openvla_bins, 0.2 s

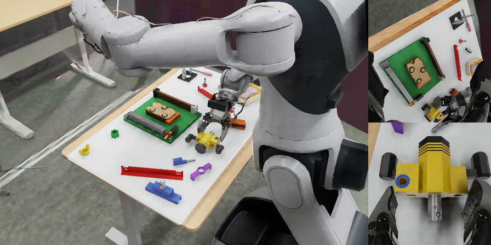R 95 52 1272, -42 87 -25, -87 -31 38, 86. L -237 -285 1236, 14 12 98, 77 -63 -3, 108. Camera 883, 0 -77 -64

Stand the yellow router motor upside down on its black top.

127 113 117 133 141 124 97 128 128 128 128 128 128 231
